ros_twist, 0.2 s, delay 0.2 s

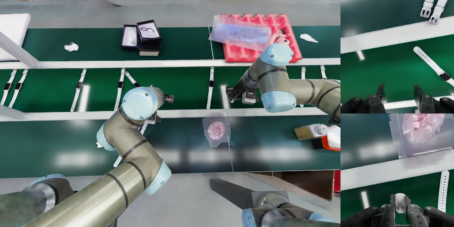R 508 -259 67, 0 0 -100, 20 98 0, 15. L 497 104 141, 49 -10 -87, 20 98 0, 50. Camera 222 71 710, 32 -2 -95, -3 -100 1

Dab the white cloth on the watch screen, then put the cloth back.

right_twist: {linear: {x: -0.181, y: -0.117, z: -0.012}, angular: {x: 0.00, y: 0.00, z: 0.00}}
right_gripper: {position: 0.000}
left_twist: {linear: {x: 0.000, y: 0.000, z: 0.000}, angular: {x: 0.00, y: 0.00, z: 0.00}}
left_gripper: {position: 0.050}
